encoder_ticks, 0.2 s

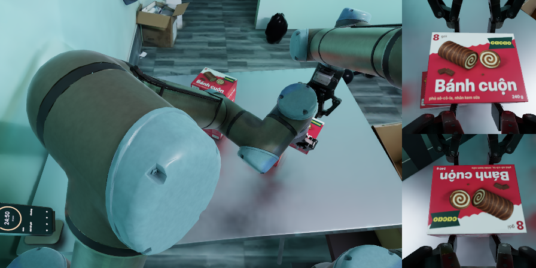R joints -86 -111 -102 -77 105 38, 496 -330 180, -34 24 -91, 58 81 0, 48. L joints -135 -118 -106 -22 94 -187, 402 -262 178, 34 -25 -91, -59 -81 0, 48. Camera -111 8 884, 61 -1 -79, 0 -100 0
1069,779,893,1173,3241,2477,48,514,711,837,1801,3117,-84,48

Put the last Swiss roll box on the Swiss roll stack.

1083,777,909,1158,3247,2490,49,528,727,828,1795,3113,-75,48
